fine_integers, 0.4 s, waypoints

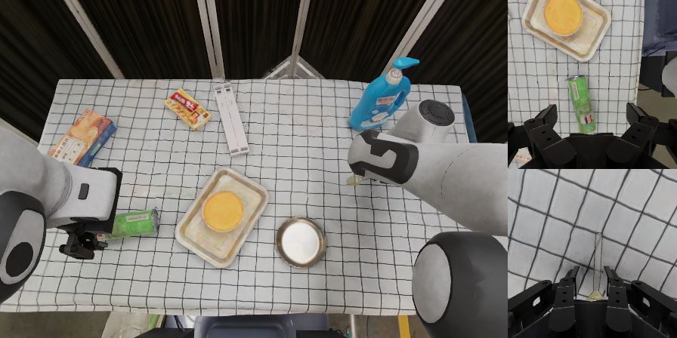R 543 -377 33, 0 0 -100, -95 -32 0, 30. L 333 249 308, -1 -1 -100, -100 0 1, 85. Camera 229 -25 863, 35 0 -94, 2 -100 0
54257,-37692,3338,25509,-18270,23,2970,33295,24883,30833,22137,-22156,27,8497

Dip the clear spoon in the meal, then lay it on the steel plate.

53349,-37368,1830,25183,-18779,2,2977,33295,24883,30832,22136,-22156,27,8498
